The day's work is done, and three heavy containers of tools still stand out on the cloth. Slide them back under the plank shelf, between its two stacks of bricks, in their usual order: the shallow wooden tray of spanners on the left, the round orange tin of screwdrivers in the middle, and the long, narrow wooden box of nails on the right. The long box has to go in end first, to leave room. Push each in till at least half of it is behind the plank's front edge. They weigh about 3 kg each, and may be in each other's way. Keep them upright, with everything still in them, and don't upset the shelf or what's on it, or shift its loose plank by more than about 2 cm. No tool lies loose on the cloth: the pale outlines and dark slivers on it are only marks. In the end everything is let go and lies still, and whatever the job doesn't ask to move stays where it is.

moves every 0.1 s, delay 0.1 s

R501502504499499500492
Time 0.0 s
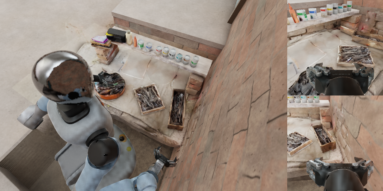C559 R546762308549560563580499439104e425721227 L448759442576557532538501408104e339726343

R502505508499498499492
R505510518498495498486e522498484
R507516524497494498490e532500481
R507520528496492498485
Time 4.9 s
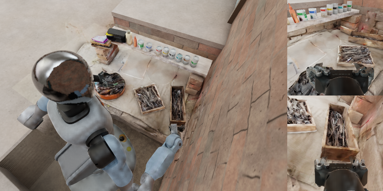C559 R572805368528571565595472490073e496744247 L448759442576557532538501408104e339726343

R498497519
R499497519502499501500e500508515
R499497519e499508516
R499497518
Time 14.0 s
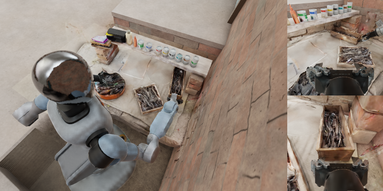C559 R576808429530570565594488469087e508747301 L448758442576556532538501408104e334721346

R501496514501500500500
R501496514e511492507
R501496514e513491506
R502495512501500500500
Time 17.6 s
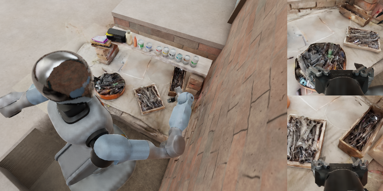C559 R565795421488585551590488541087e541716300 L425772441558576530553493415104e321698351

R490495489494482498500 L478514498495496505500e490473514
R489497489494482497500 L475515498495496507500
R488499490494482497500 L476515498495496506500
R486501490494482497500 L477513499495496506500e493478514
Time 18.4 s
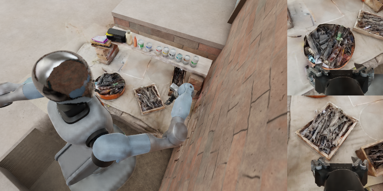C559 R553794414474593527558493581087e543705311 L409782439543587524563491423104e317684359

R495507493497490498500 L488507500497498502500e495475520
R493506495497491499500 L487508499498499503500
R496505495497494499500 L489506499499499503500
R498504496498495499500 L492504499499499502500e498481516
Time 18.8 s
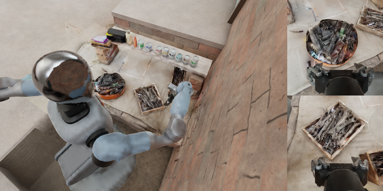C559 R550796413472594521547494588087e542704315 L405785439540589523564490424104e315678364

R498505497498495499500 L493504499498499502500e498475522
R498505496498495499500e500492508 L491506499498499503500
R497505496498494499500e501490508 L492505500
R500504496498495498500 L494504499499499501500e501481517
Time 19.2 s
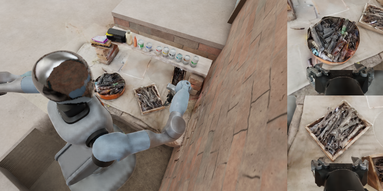C559 R549797413472594517541496591087e542703317 L403786439538590522566490425104e315673369

R499504497498496499500 L495504499e501475523
R500503497 L494503499
R502502498 L495502499
R502501498 L498501500
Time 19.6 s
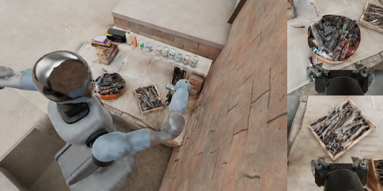C559 R548798412472595514535497594087e542701320 L402787438538590521566490426104e315666374

R501501498
R501501498
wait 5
L499504500
L498509500
L497522500e502502522
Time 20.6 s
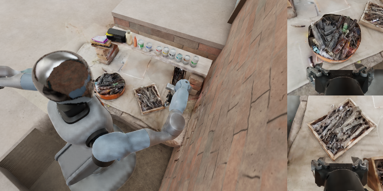C559 R548798412472595513535497594087e542701320 L401788438537590521566490426104e315666376

L498533500e503507530
L495541496
L496543498499500501500
L498529500
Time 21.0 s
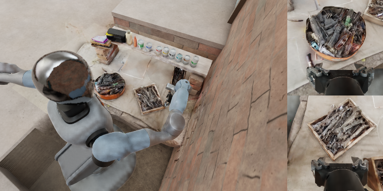C559 R548798412472595513535497594087e542701320 L400799438538590521566490426104e316669384

L501525503
L504528504
L508523508
L512512512
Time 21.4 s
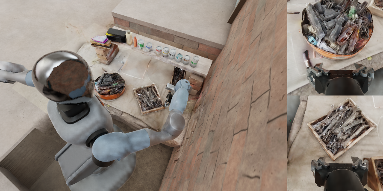C559 R548798412472595513535497594087e542701320 L400812439537591521566490426104e318677392

L514504514
L513501512
L511498511
L511497512
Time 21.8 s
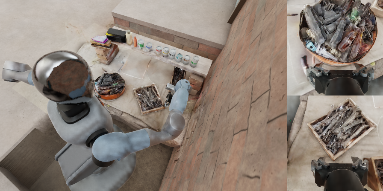C559 R548798412472595513535497594087e542701320 L405815443537591520566490426104e320681397

L515497519501501500500
L519497527503502500500
L522495533504503499500
L522495533504504499500
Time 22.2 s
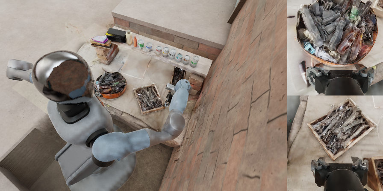C559 R548798412472595513535497594087e542701320 L409815447535592518565490425104e322683403

L521496532503504499500e514500530
L521496532503504499500e516497531
L521495533503505499500
L521495533503505499500
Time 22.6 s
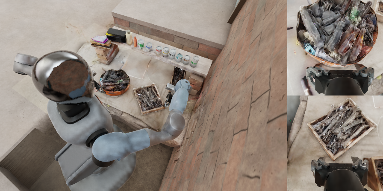C559 R548798412472595513535497594087e542701320 L415815456536592517560491421104e328683414

L521495533504505499500
L521496532504505499500
L521496531503505499500
L522496530503505499500
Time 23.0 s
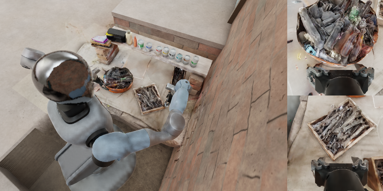C559 R548798412472595513535497594087e542701320 L421816464537592516555493417104e334683423

L524495531503505499500e533482536
L524495531503505499500e525494525
L524494531504506499500
L526494530504505498500
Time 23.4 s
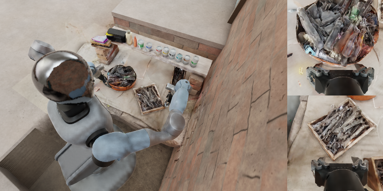C559 R548798412472595513535497594087e542701320 L428816473537592513547494412104e344680434

L530493530503504497500
L531493529503504497500
L531492528503503497500
L530492526503503498500
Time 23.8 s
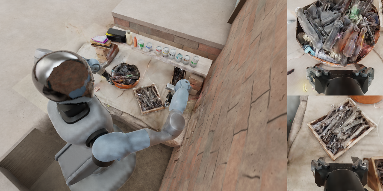C559 R548798412472595513535497594087e542701320 L436817481537592512540496408104e345693432

L531492525503504498500e517517508
L532492524503504497500e519514510
L532493523503504497500
L532494520502503497500
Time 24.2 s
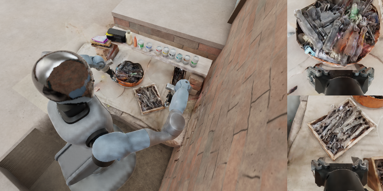C559 R548798412472595513535497594087e542701320 L445816488538592512535498406104e351700434

L534494520502504497500e522517508
L542492522502503495500e525515510
L552491528504505495500e533518513
L551488525504503495500
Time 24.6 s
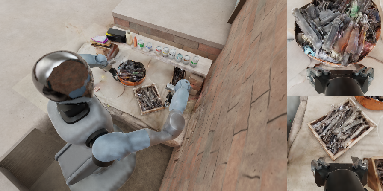C559 R548798412472595513535497594087e542701320 L448818491537592511531498405104e355704435

L564489529505505494500e539522513
L562485522503503492500e535512514
L541488517503502495500
L530498511501501498500
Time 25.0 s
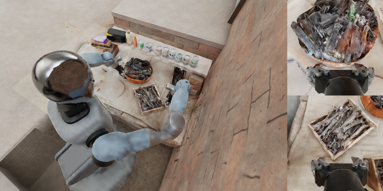C559 R548798412472595513535497594087e542701320 L464816498542590512527501404104e365710439

L532496510501501498500
L535492510502502497500
L538488509503501495500e521501508
L544484510503501494500e522500508
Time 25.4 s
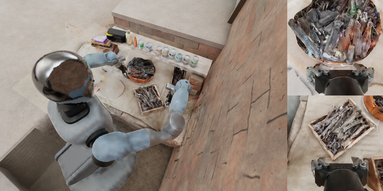C559 R548798412472595513535497594087e542701320 L472818501541590513526502403104e374714441

L539486507502501496500
L536489506501500496500
L536490505502500496500
L537490505502500497500
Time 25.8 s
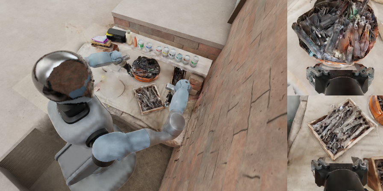C559 R548798412472595513535497594087e542701320 L484815504544589515526503403104e381715443

L535490504501500497500e523499506
L534490504501500496500e520497506
L528491504502500497500
L520492502
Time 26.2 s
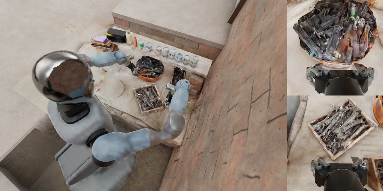C559 R548798412472595513535497594087e542701320 L493815506545588516527504404104e388716444

L517492501
L517493501
L519492501e511494505
L518492501e509492506
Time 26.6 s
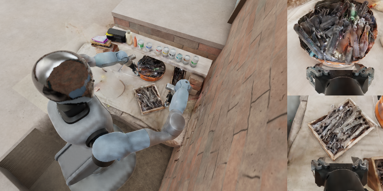C559 R548798412472595513535497594087e542701320 L496815506544588517527505404104e391716444

L517492501501500497500
L516492501
L516492501
L516492501
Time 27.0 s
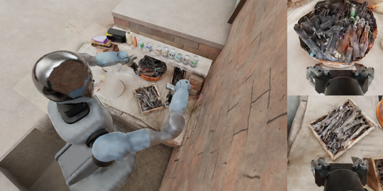C559 R548798412472595513535497594087e542701320 L498814507545588518528505404104e394715445

L516492500e508492505
L513492500e506492505
L511492500
L510492500
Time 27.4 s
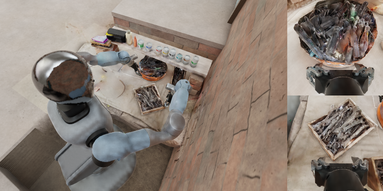C559 R548798412472595513535497594087e542701320 L500814507545588518529505404104e395713446

L510492500
L500500500500500500500
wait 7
L497497498
L493495497
L482492491499498501500
L475489485499495501500
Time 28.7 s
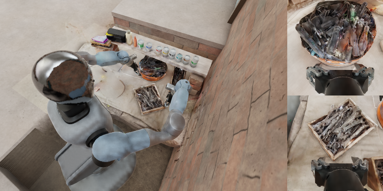C559 R548798412472595513535497594087e542701320 L497813506545587518530505405104e392712446

L473487479499493501500
Re503493500 L475488474498491501500e468483500
Re503492501 L477489473497491501500e473477503
R503501499 L476489474498492502500
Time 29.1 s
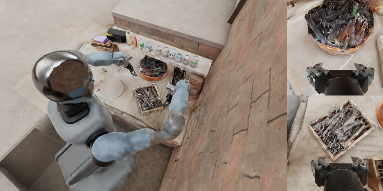C559 R548798411472595513535497594087e542700320 L486808500541589522542503409104e379708446

R500503501 L478488473498492502500
R499504501 L476489470497491502500
R498503501 L486493481498495501500
R498506501 L487493481499496501500e489482502
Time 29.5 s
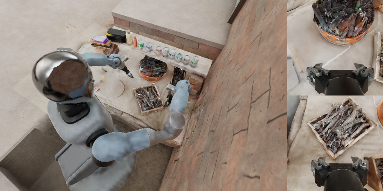C559 R549799411473595513535497594087e542700320 L476804491536590524554501416104e369701445

R499510501 L481491477498492501500e486477502
R498512500 L475488473498491502500
R498508500e500496503 L487493482499495501500
R499509500e500497504 L487494481499496501500
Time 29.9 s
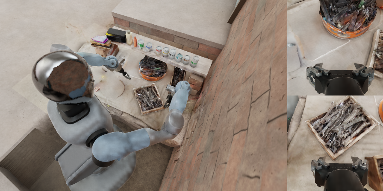C559 R549802411472595513535497594087e541701321 L469800483531591526563500423104e363694445

R502511500501499500500 L480491478498492501500
R501514500 L475489472498491502500
R499510499 L487493481499495501500
R498509501 L487493481498495501500
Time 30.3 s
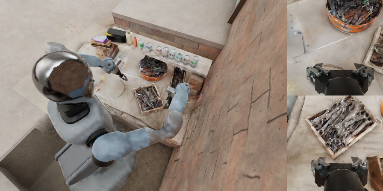C559 R550806411472595514535496594087e540702323 L461797476527592528572500430104e358689443

R499511502 L480490479498491501500
R499514500 L476488474498491502500
R500509499 L486493481498496501500
R500507500500499500500 L486493482499495501500
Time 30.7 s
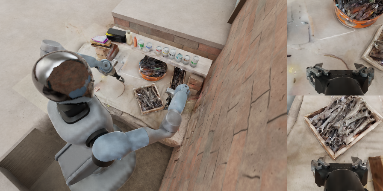C559 R550810411472595514535497594087e538704324 L453794468522593528579500439104e355683442

R499509502 L479491478498491501500
R497512502 L475489471497491502500
R498508501 L485494482498495501500
R497505501 L486494482499495501500
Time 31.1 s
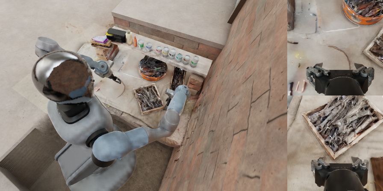C559 R549813411472595513533497594087e537705326 L445790461517594528586500449104e351677440

R495504503 L479492480498492501500
R493506503 L478491477498493502500
R494504503 L484493484499495502500
R495502503 L489495486498496501500
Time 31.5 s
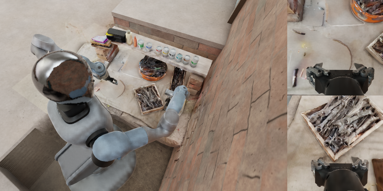C559 R548815411472595513533497594087e536706326 L437787454513595528591500458104e349671439

R495501503 L489495488498496501500
R494501503 L489496490499497501500
R494501503 L491497491499498500500
R496501502 L493498492499498500500
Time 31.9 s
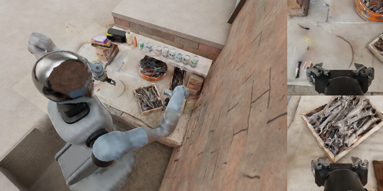C559 R547816412472595513534497594087e536707327 L433785450510596527593500464104e348668438

R496501502 L495498493
R496501502 L496499495500499501500
R496500502 L496499496
R496500502 L497499495499499500500
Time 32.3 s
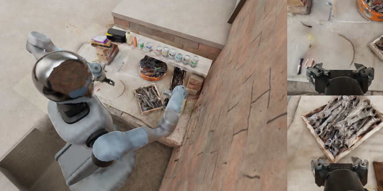C559 R546816412472595513534497594087e536707327 L431784448509596527594501466104e347666437

R496500502 L496498494
R497501502 L496498495499498500500
R497501501 L497499495
R498501501 L499500498
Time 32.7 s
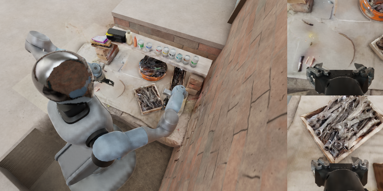C559 R545816412472595513533497594087e536707326 L430784447509596526595500468104e347664437

hold
hold
hold
hold
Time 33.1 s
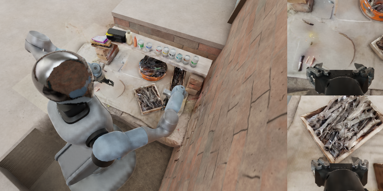C559 R545816412472595513534497594087e536707326 L430784447509596526595500468104e347664437

hold
hold
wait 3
R499497501
R497497502501500501500
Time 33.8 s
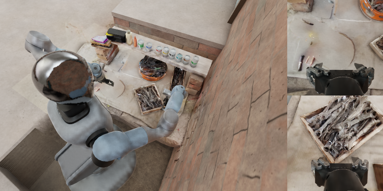C559 R544816413472595514534496594087e536707327 L430784447509596526595500468104e347664437

R493497503
R491498503
R486498503
R483497505501500501500
